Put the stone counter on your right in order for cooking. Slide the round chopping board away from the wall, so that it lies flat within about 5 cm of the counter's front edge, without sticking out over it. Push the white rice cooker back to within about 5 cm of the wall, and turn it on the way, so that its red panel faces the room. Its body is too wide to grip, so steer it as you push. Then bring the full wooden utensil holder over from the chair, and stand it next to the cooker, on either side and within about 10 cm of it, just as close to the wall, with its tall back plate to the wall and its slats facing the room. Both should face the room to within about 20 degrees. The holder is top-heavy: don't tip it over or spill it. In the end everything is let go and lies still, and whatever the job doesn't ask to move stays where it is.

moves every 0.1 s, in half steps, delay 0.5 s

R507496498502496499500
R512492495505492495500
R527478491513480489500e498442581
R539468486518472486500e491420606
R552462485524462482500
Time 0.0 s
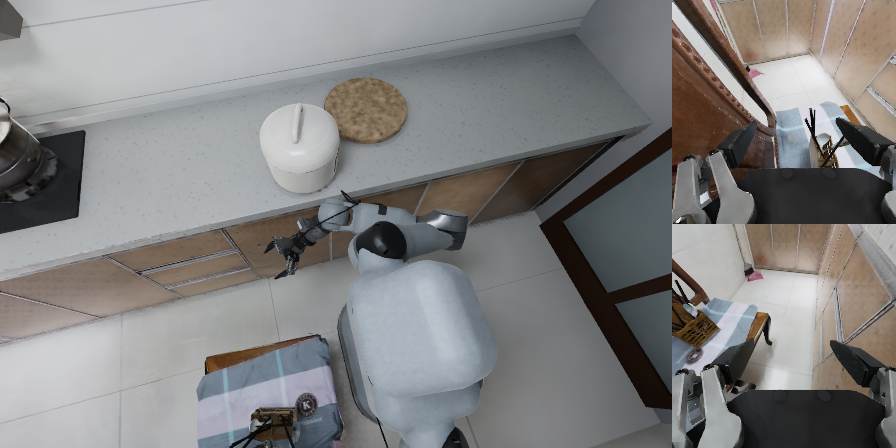C566 R437767330429559462458507590101e585728347 L436766186420559493496506600100e581732156

R560456479526458480500
R552452483528456481500
R551452481528456481500e434392610
R527456485530454483500e402360620
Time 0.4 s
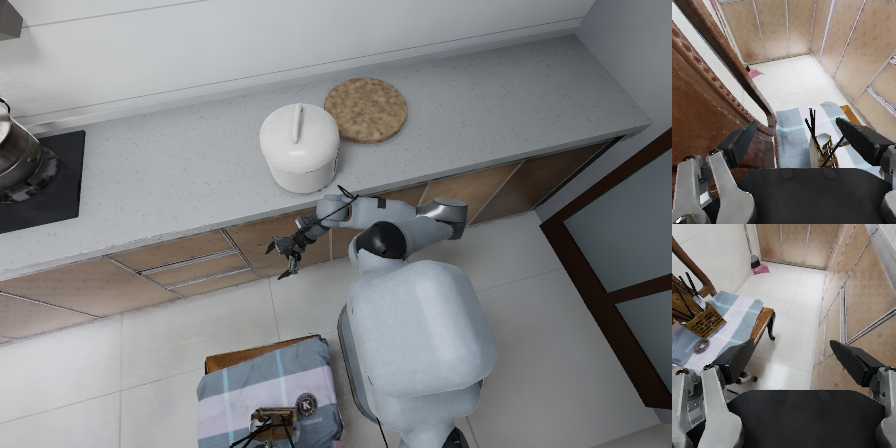C566 R442763327438566458447504585101e583721358 L436766186420559493496506600100e581732156

R515462483530452483500
R489468489527452487500
R468472495525454490500
R441476496525454492500
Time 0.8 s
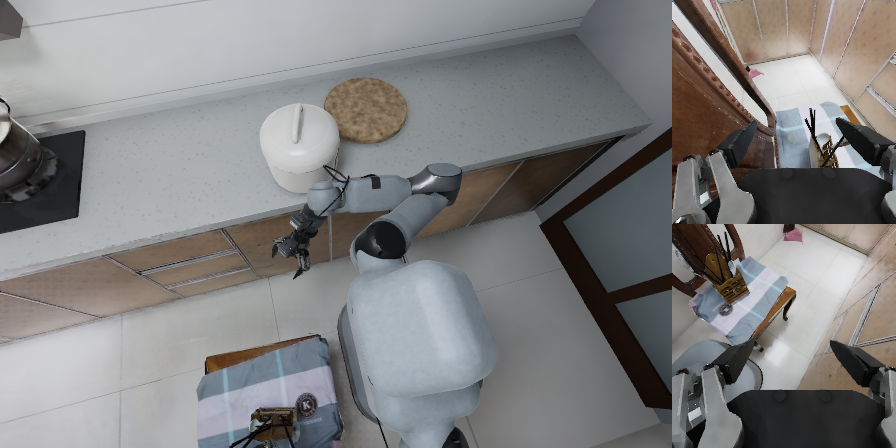C566 R454755323462581455424500565101e572702379 L436766186420559493496506600100e581732156

R424478496524454494500
R400480493519454497500
R382480492517454499500
R370480497516456500500
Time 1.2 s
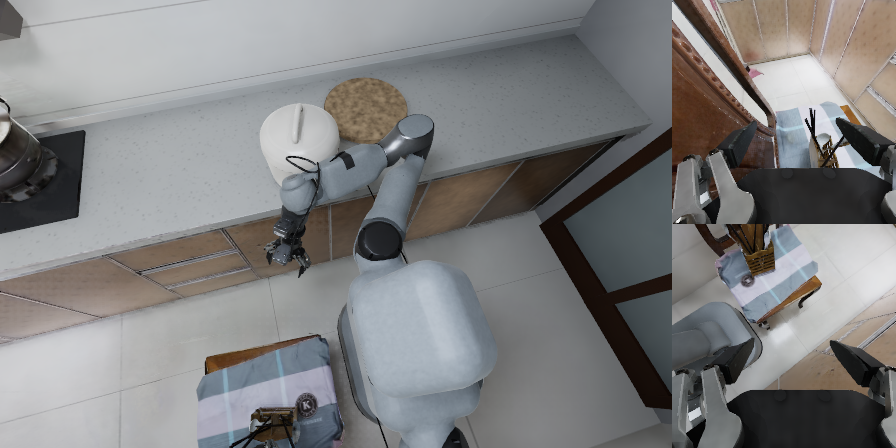C566 R454748318485591462406499535101e544680398 L436766186420559493496506600100e581732156

R365478500516458500500
R373466515518466501500e380408448
R378456535526466503500e395364438
R384436559532472505500e421340434
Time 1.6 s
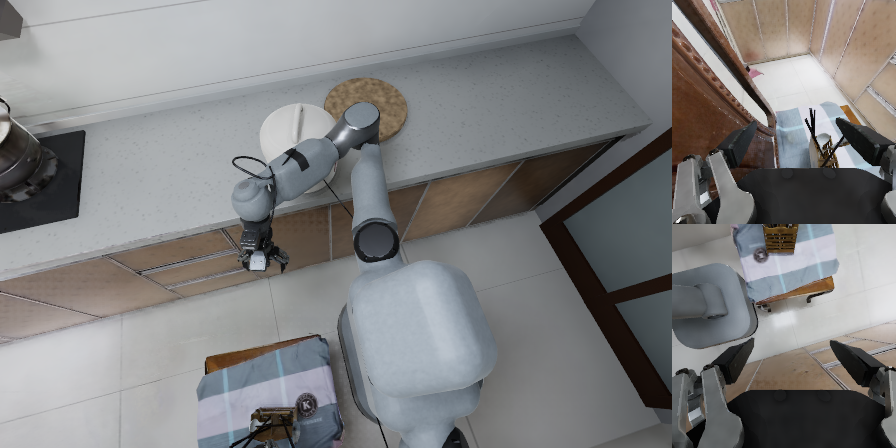C566 R438745317499597475400499499101e509676400 L436766186420559493496506600100e581732156

R396424577534482505500e448338432
R424420585529496506500
R455428579525502507500
R480426578524506505500
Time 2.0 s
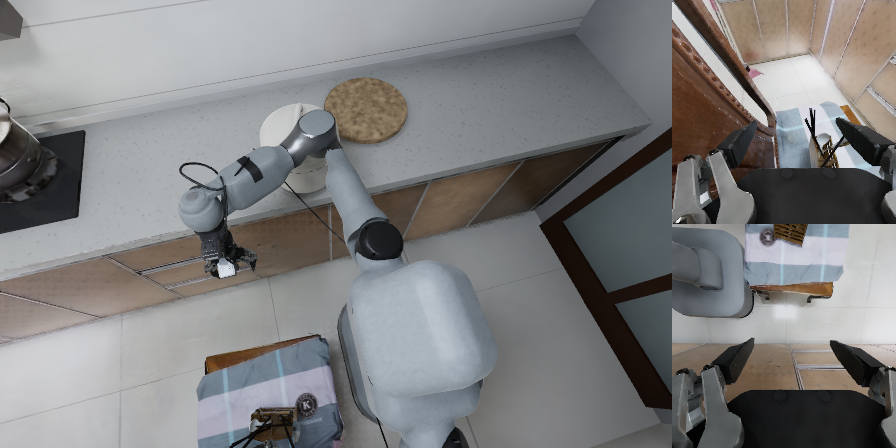C566 R419742316505599485404501473101e484669392 L436766186420559493496506600100e581732156

R492420581524510505500e538390454
R503410594525518507500
R513406603526522509500
R522400606526524509500e571402445
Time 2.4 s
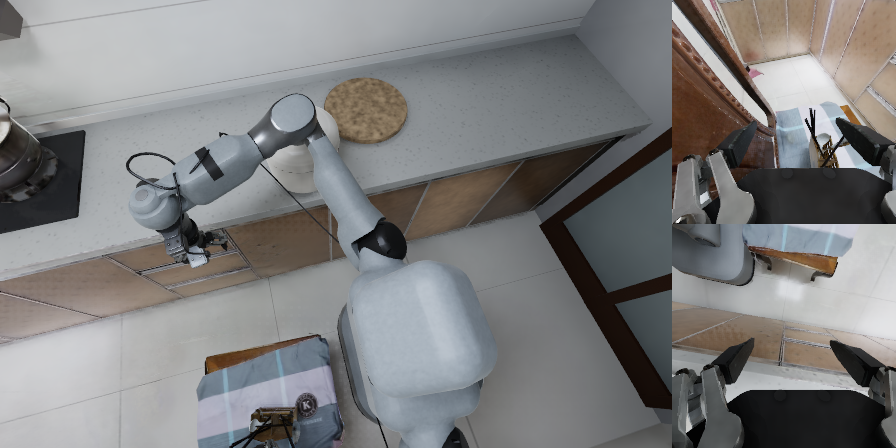C566 R404728330503600505406504465101e477643381 L436766186420559493496506600100e581732156

R528398608527526508500e571404432
R527396611529526508500
R530400610526526509500
R526410594523522508500e547446436
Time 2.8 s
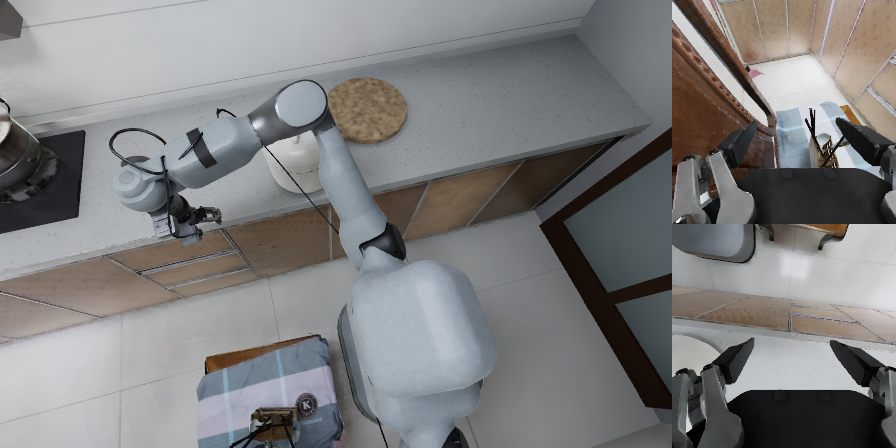C566 R405711347501598522403506475101e485623372 L436766186420559493496506600100e581732156

R524420584519520505500e534454437
R516444561515514504500
R510466540509510505500
R505484518504506501500e505486474
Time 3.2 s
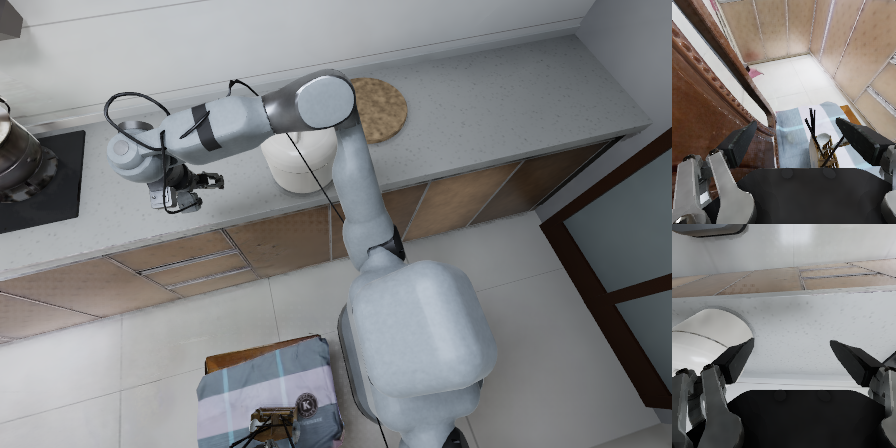C566 R410692369501592540400504493101e496608361 L436766186420559493496506600100e581732156

R502492509e501488475
R500496506
R499502502
hold
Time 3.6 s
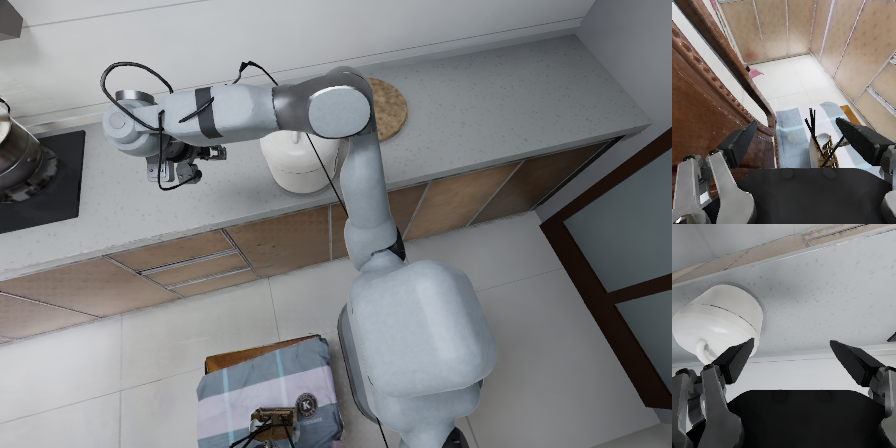C566 R413680381502587549400501503101e502601352 L436766186420559493496506600100e581732156

hold
hold
hold
R513498504
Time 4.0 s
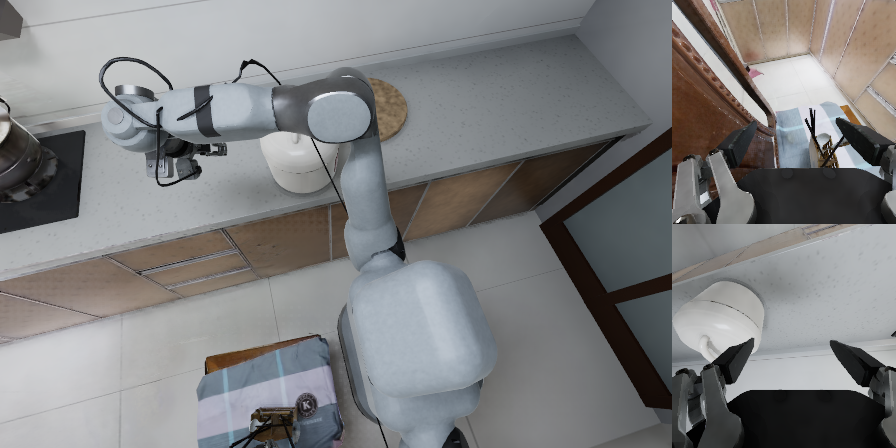C566 R414679382503587549400501505101e502600349 L436766186420559493496506600100e581732156

R525498507
R557496518e557482481
R582494525e579478476
R612490537500504500500
R625492537
R630492538e623498482
R633492537500502500500e621500467
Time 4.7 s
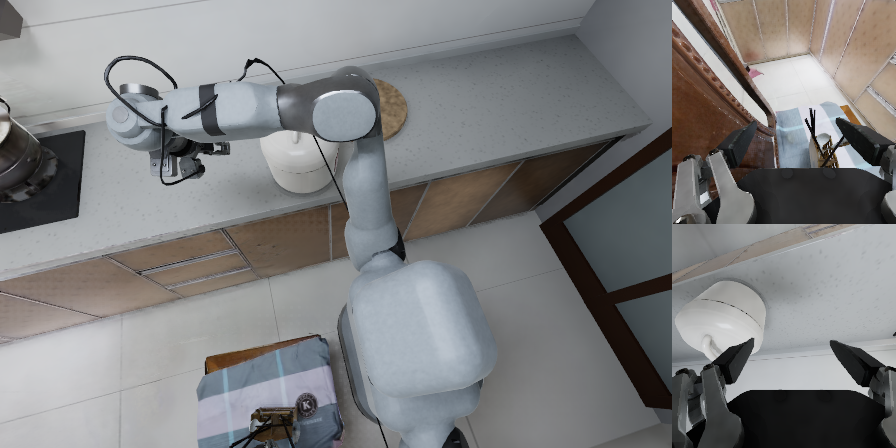C566 R418679383503587549400501504101e508599349 L436766186420559493496506600100e581732156

R633496543
R631500545498504499500
R628502546e605526475
R625502549498504501500e598528467
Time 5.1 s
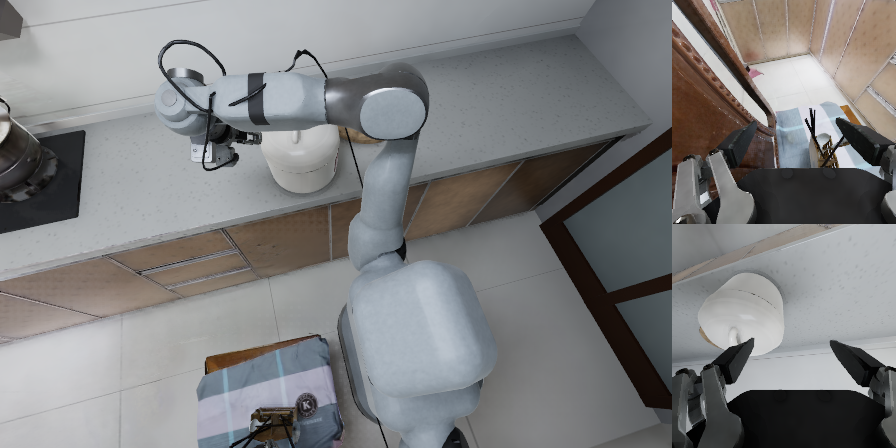C566 R441677390503587549400500505101e528598347 L436766186420559493496506600100e581732156

R624506555
R619510556498504499500
R617514557498504499500e574538479
R614514561e567538477
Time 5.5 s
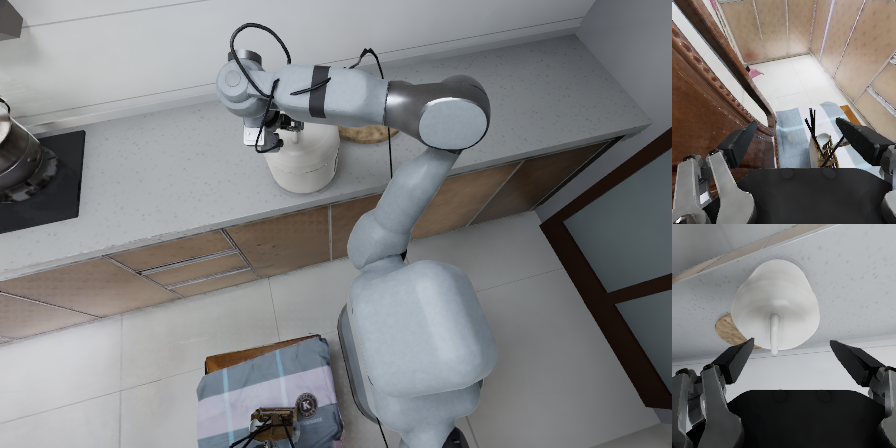C566 R466675400504587549400501507101e551601343 L436766186420559493496506600100e581732156

R615516565498506501500
R612518568497506503500
R611518570
R611518570e547544496
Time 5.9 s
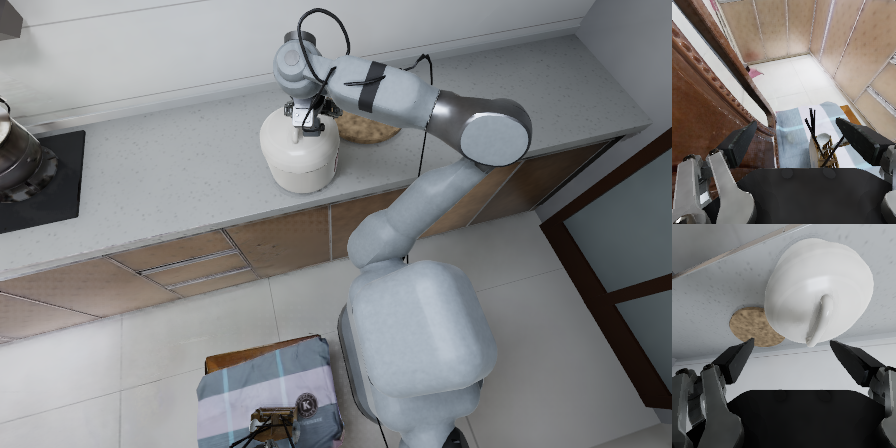C566 R490676411505587549400501509101e568608339 L436766186420559493496506600100e581732156

R597516562499504502500e533532495
R588512556499506502500
R558510537
R537508525
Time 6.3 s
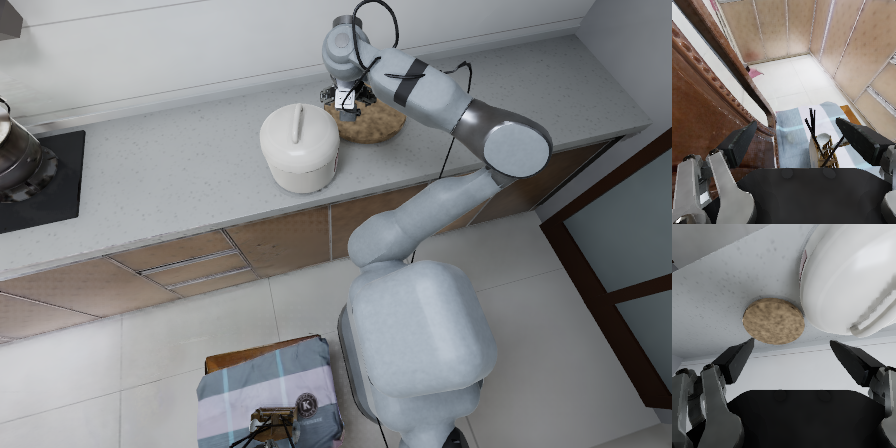C566 R513679425507587548401501511101e579616337 L436766186420559493496506600100e581732156

R514506510e497496497
R503504503e493490496
hold
hold
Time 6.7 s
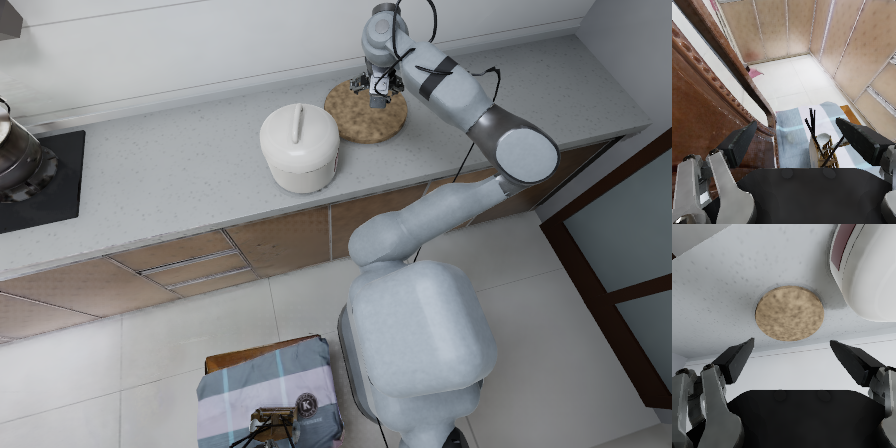C566 R530681436507587548401501513101e585622337 L436766186420559493496506600100e581732156

hold
R495508511499498496495
R489516524500494494495
R469538552501486488483
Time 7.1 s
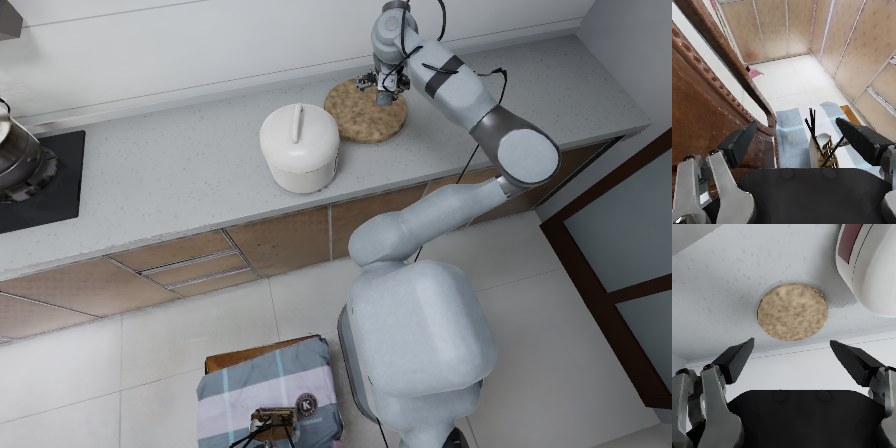C566 R532682437506588548401500513101e586623337 L436766186420559493496506600100e581732156

R456552575502480486485
R440570587500476484474e456512598
R442570596503476482481e407452565
R444572597502476480473
R456570598503478474481
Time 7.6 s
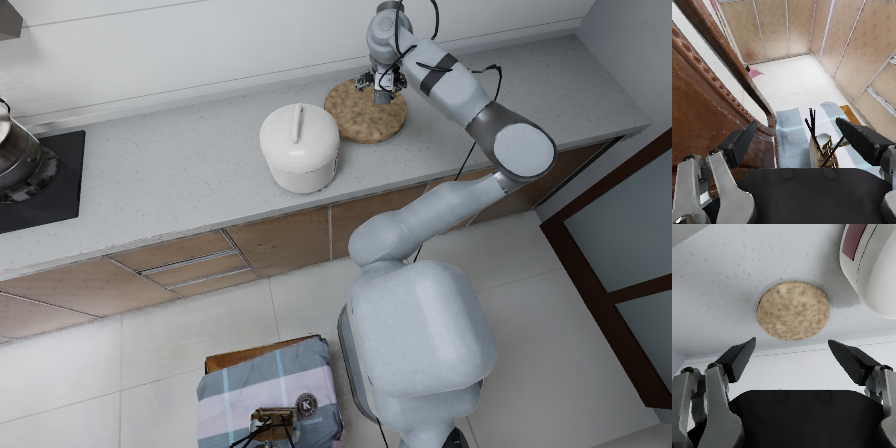C566 R530685443509586550401505509094e582623343 L436766186420559493496506600100e581732156

R453572601503476476473
R443572600502476480481e380494574
R453566603502478478473e380510572
R452566605505476476481
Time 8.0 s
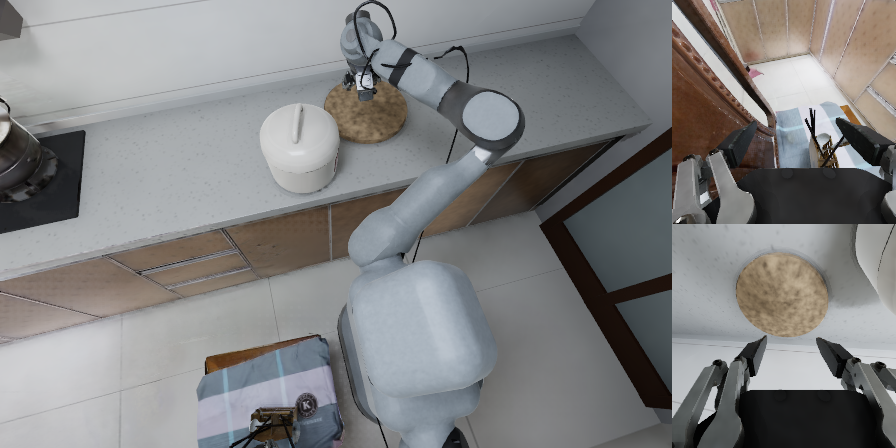C566 R517698462509584553402517490064e569621359 L436766186420559493496506600100e581732156

R453564603504478478474
R448566598503478482483e394552562
R457564594505480483482
R467564590505484483490
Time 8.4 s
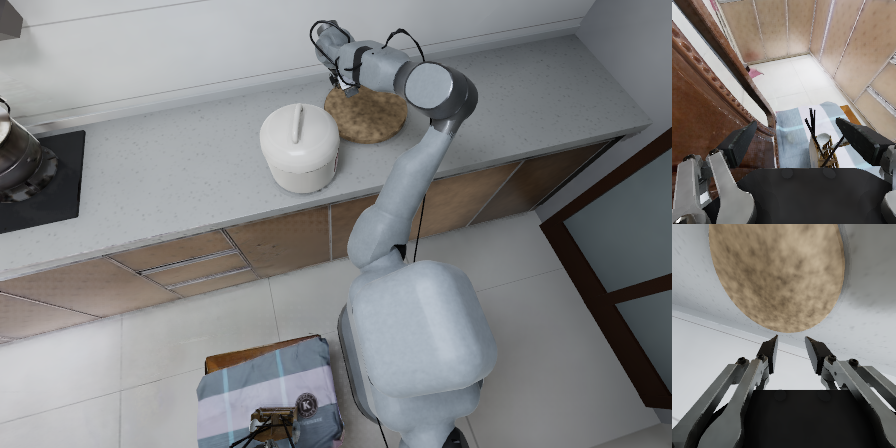C566 R506713483512582556409532473034e547620374 L436766186420559493496506600100e581732156

R471562575503488488500e411562537
R476556564504490493500e416554524
R495532548505494491500
R498522529502498494500
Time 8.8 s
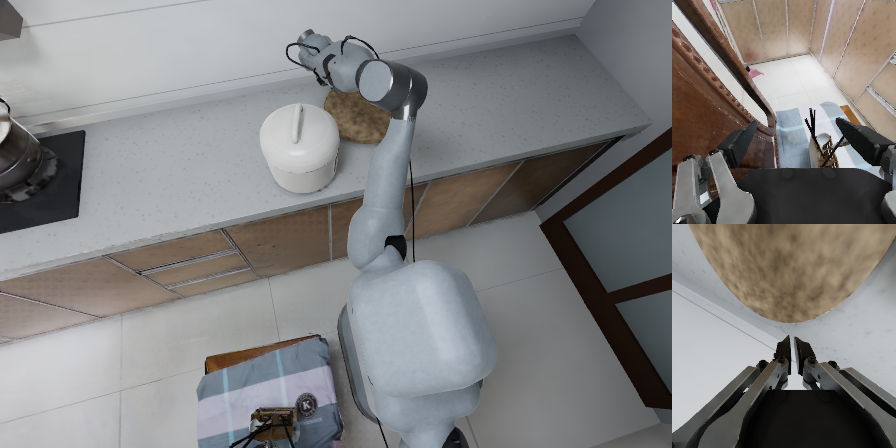C566 R496727502514578561421545459003e527630387 L436766186420559493496506600100e581732156

R496506515
R496502505e484500498
Re487494496
hold
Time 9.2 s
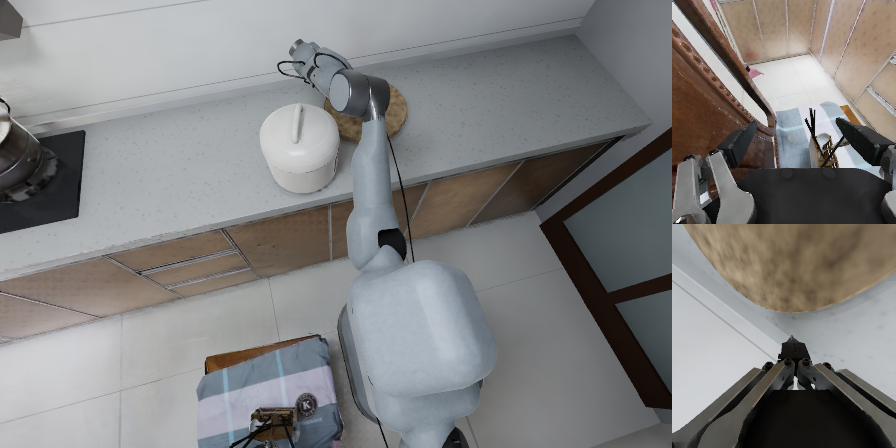C566 R491739514514577563428551454000e514640393 L436766186420559493496506600100e581732156

hold
R496500499
hold
hold
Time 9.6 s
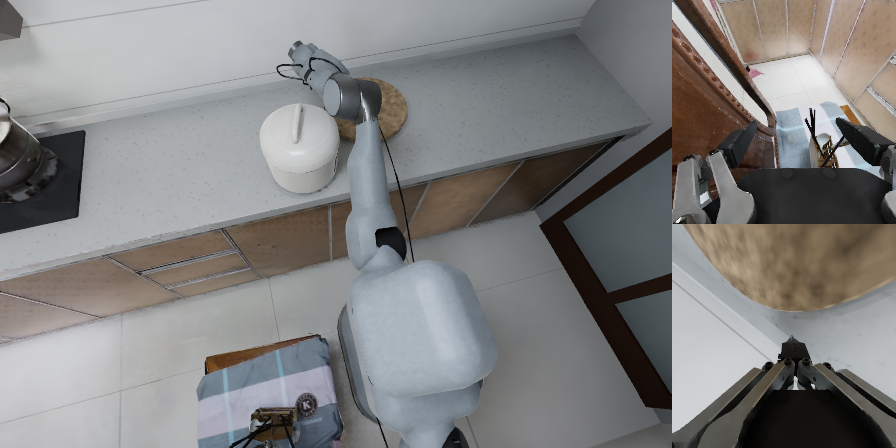C566 R491740516515576563428552454000e510643395 L436766186420559493496506600100e581732156

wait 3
R500508500
R498514499
R498532499
R498544499e474516503
R499552498e468518502
R506546500499498496500
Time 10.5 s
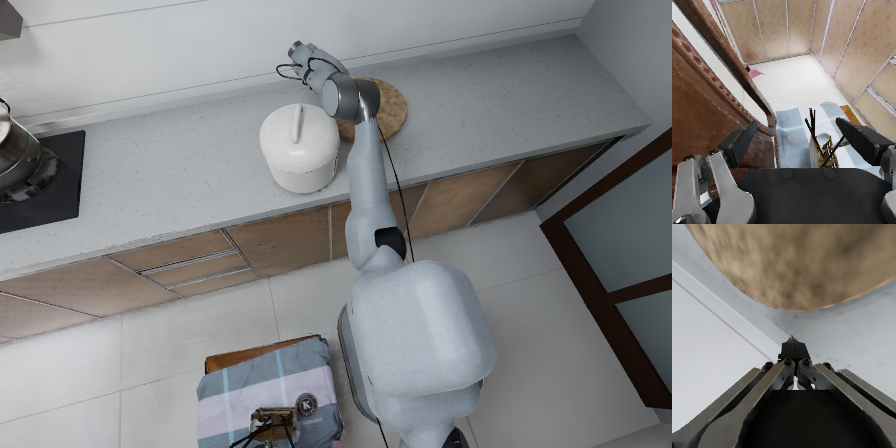C566 R490740516514576563428552454000e509644394 L436766186420559493496506600100e581732156

R514530494494494490500
R522514489490492485500
R530500488488492482500
R531500486488490484500e467496491
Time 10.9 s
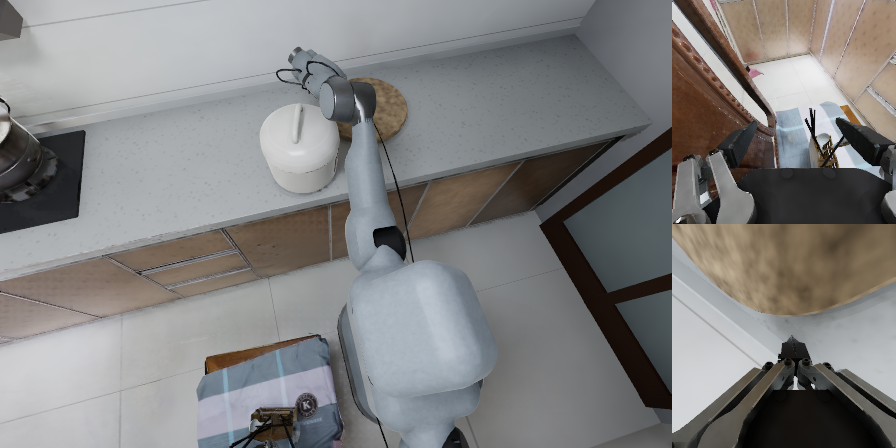C566 R489747516514577563427551454000e507646395 L436766186420559493496506600100e581732156

R543498479480484476500e458498488
R565492476477480463500
R579496470481486466500
R578500466484490475500
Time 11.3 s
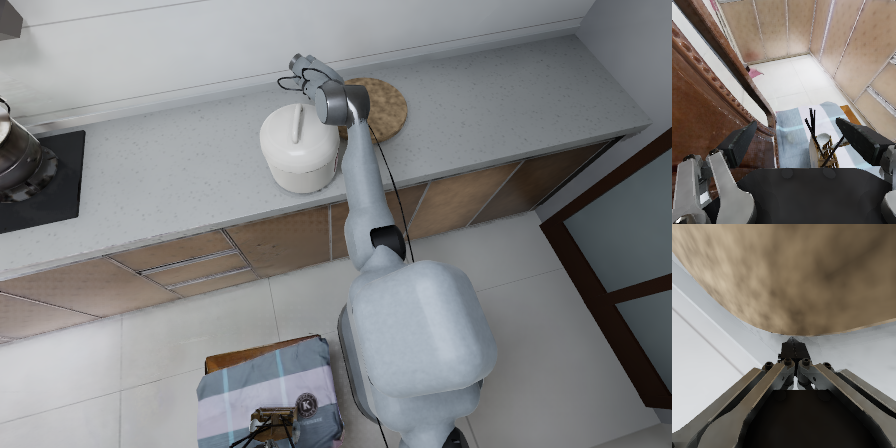C566 R493752513517579558435553447000e503648395 L436766186420559493496506600100e581732156

R584502461490496485500e472474480
R588504458496502491500e473466476
R596504454498504491500
R599508451496504493500
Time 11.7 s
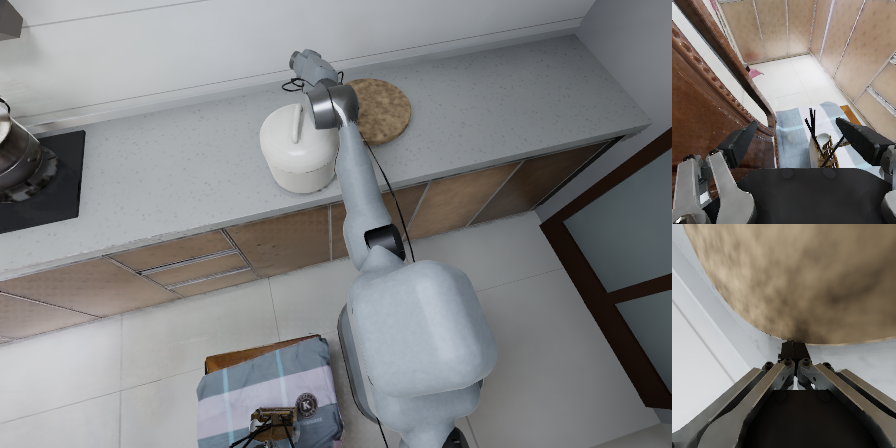C566 R500751508524584549452554431000e497646393 L436766186420559493496506600100e581732156

R591508450495504495500
R588508452
R589508450
R589508448e494480486
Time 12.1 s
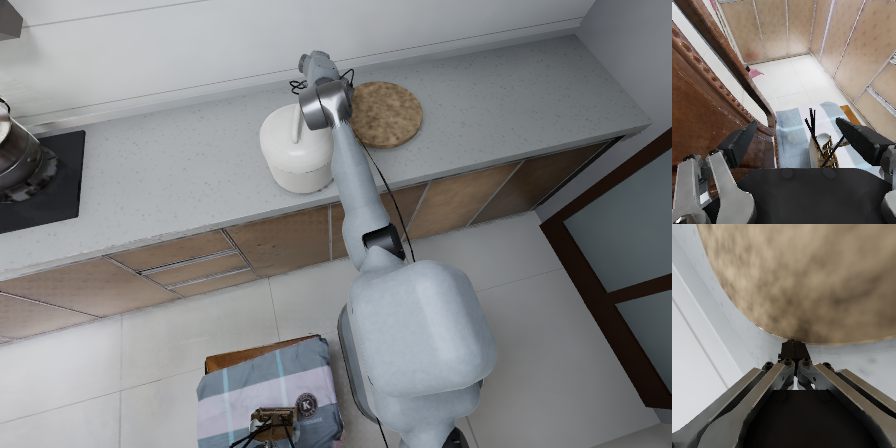C566 R512750502526584548457555428000e494641389 L436766186420559493496506600100e581732156

R589508448e493484488
R593504449497504495500
R586504453497504495500
R574504458
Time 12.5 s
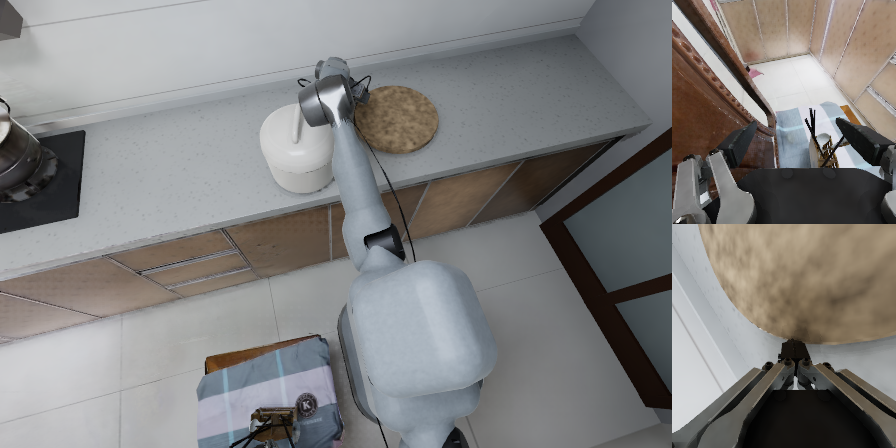C566 R526750495527584548457554428000e495635386 L436766186420559493496506600100e581732156

R554504469
R544504477
R529504485
R522502489
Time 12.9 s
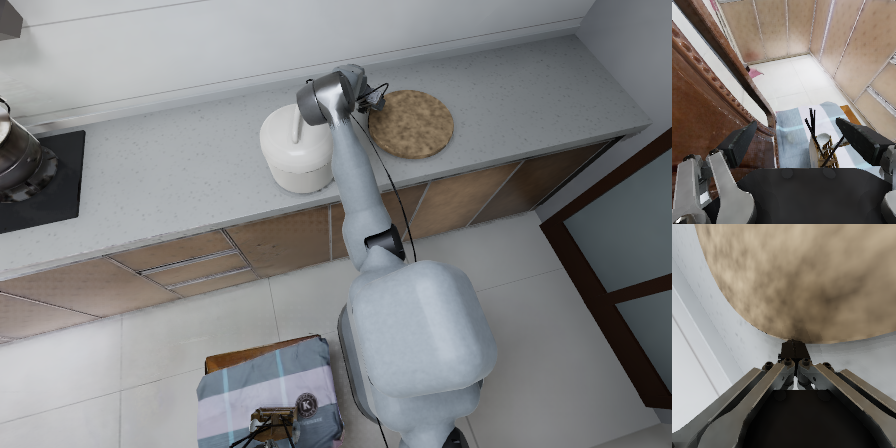C566 R539750487527584547457554428000e495631384 L436766186420559493496506600100e581732156

R517502490
R517502490
R517502492
R517502492
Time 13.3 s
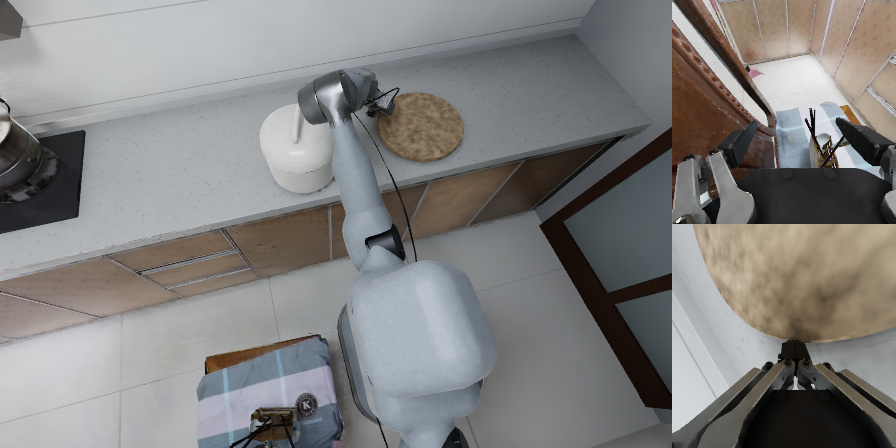C566 R545750484527584547457554428000e495630383 L436766186420559493496506600100e581732156

R517502492
R515502492
R510504494
R507504496
R507504496
R520504489
R534504482
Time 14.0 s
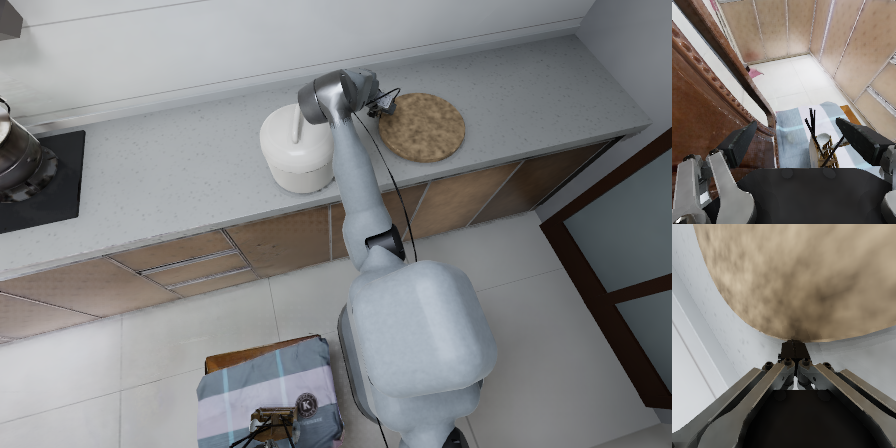C566 R546750483528584546457554428000e495630383 L436766186420559493496506600100e581732156

R544502477
R544502475
R527500487
R512500493
R505500497
